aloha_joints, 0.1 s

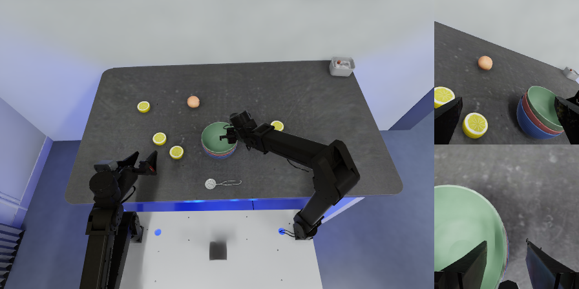R joints 37 94 60 -18 14 24, 359 -86 118, 60 17 -78, 16 -98 -9, 36. L joints 0 7 18 -20 21 -26, 216 237 220, 91 -37 -17, -25 -84 49, 88. Camera -163 -17 920, 51 2 -86, -1 -100 -2
[0.001, 0.119, 0.319, -0.348, 0.375, -0.449, 1.00, 0.648, 1.634, 1.047, -0.323, 0.249, 0.423, 0.41]

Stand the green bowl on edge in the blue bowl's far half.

[0.001, 0.119, 0.319, -0.348, 0.375, -0.449, 1.00, 0.644, 1.640, 1.036, -0.303, 0.237, 0.421, 0.41]
